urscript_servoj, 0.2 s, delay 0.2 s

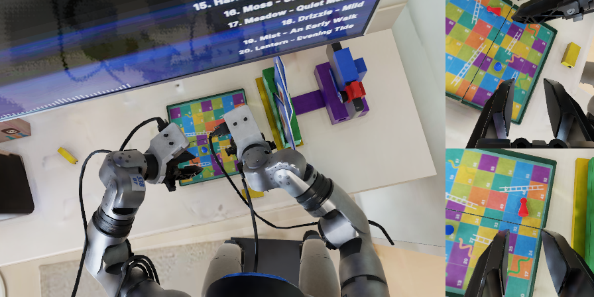R joints -64 -7 32 11 83 61 -61, 336 51 39, 56 27 -78, 43 -90 0, 31. L joints -43 59 -7 -18 -11 82 -78, 268 143 77, 17 -62 -76, -77 -57 29, 29. Camera 156 -6 850, 18 12 -98, 3 -99 -12
servoj([-1.1217, -0.1159, 0.5500, 0.1893, 1.4570, 1.0677, -1.0583]) # right
rq_move(160) # right
servoj([-0.7486, 1.0248, -0.1232, -0.3077, -0.1935, 1.4384, -1.3531]) # left
rq_move(164) # left

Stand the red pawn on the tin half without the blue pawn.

servoj([-1.1370, -0.1140, 0.5442, 0.2010, 1.4558, 1.0701, -1.0591]) # right
rq_move(158) # right
servoj([-0.6884, 0.9286, 0.0712, 0.0317, -0.3725, 1.5095, -1.4361]) # left
rq_move(161) # left
